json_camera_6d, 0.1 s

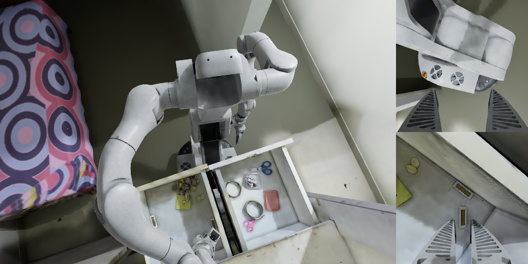R 29 520 890, 7 31 95, 79 57 -24, 34. L 249 36 1351, -9 59 80, -43 -75 50, 119. Base. Camera 1055, 0 -23 -97
{"right": {"position": [0.029, 0.520, 0.890], "rotation": [0.612, -0.763, 0.209, 0.788, 0.566, -0.243], "gripper": 0.034}, "left": {"position": [0.249, 0.036, 1.351], "rotation": [-0.897, 0.303, -0.323, -0.433, -0.751, 0.499], "gripper": 0.119}, "base": [0.000, 0.000, 0.000]}

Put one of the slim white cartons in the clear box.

{"right": {"position": [0.030, 0.524, 0.902], "rotation": [0.612, -0.764, 0.206, 0.788, 0.567, -0.239], "gripper": 0.037}, "left": {"position": [0.249, 0.036, 1.351], "rotation": [-0.898, 0.301, -0.322, -0.431, -0.752, 0.499], "gripper": 0.119}, "base": [0.000, 0.000, 0.000]}
